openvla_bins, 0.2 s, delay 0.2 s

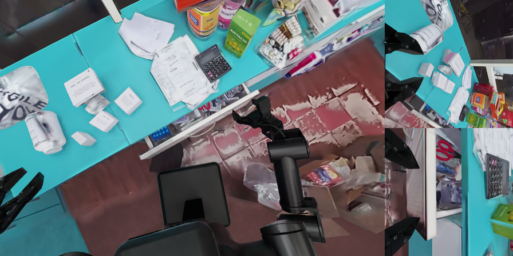R 240 -112 880, -34 -51 79, 87 -48 6, 103. L -503 144 556, 20 -70 69, 97 22 -6, 55. Camera 769, -1 -14 -99

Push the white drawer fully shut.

125 125 128 128 128 128 255 128 128 128 128 128 128 134
